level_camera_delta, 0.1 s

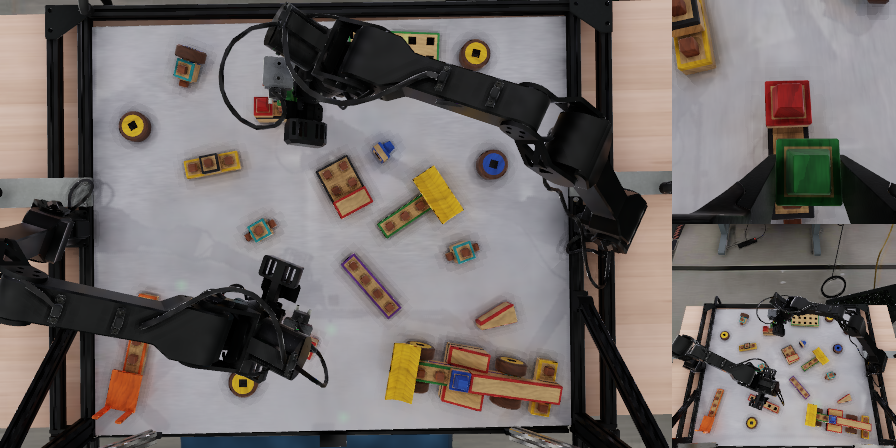R -77 775 209, -50 87 2, 4 0 100, 31. L -83 785 -141, 31 95 -8, 33 -3 94, 51. Camera 858, 0 100 0, 100 0 0

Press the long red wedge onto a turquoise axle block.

R488514490500495500469 L484515459496505495501
